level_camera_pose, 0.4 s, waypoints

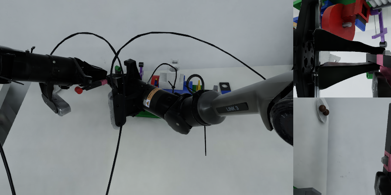R -108 408 460, -74 15 66, 4 -97 26, 10. L -135 381 454, 69 56 46, -65 19 74, 11. Camera 547, -4 72 69, 100 5 0
R473602365426515566504403526010 L466595363569556546435519574011

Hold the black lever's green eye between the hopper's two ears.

R473603365427516566503404527000 L466595363569556546435519574024
